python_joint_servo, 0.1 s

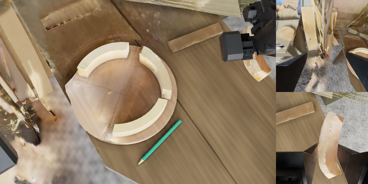R joints -19 93 62 -43 2 6, 318 -367 75, 24 -12 -96, -43 -90 0, 32. L joints 2 69 75 -43 1 -1, 356 258 306, 80 1 -61, 2 -100 2, 86. Camera 114 81 789, 34 -21 -92, -53 -85 0
right.servo_j([-0.340, 1.628, 1.078, -0.749, 0.030, 0.106])
right.gripper.move(0.032)
left.servo_j([0.028, 1.210, 1.316, -0.754, 0.015, -0.011])
left.gripper.move(0.086)

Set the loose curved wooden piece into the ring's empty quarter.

right.servo_j([-0.296, 1.656, 1.124, -0.768, 0.037, 0.133])
right.gripper.move(0.000)
